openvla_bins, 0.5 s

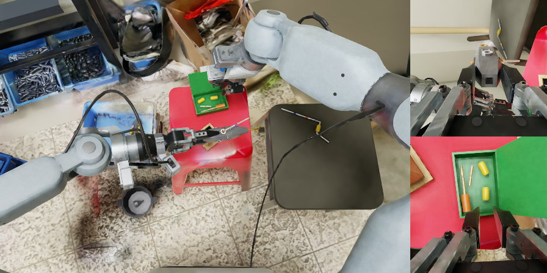R 50 -134 892, -26 23 94, -18 -97 19, 19. L 21 -2 756, 96 -15 26, -19 35 92, 29. Camera 1285, -1 -31 -95

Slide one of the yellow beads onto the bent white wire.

124 132 142 128 128 128 50 128 128 128 128 128 128 0
